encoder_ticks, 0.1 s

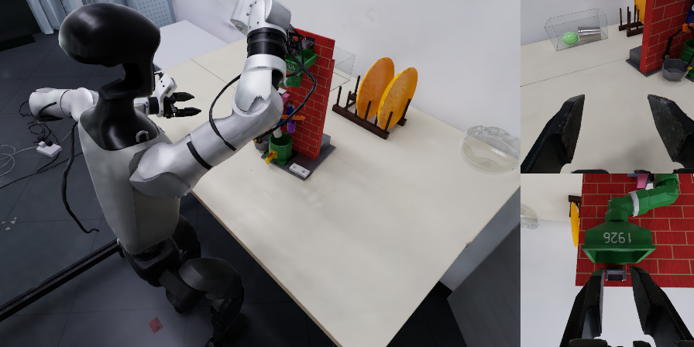R joints -128 -48 68 31 -24 -61 70, 371 -47 350, 75 16 -64, -20 98 0, 23. L joints 36 68 12 -35 -52 -2 9, 261 230 121, 95 -19 -26, -23 -96 -14, 60. Camera -118 -534 683, 44 54 -72, 77 -64 0
596,1498,2818,2406,1776,1353,2849,23,2462,2819,2181,1653,1455,2022,2147,60

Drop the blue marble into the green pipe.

562,1413,2818,2328,1964,1415,2959,22,2462,2819,2181,1653,1455,2022,2147,60
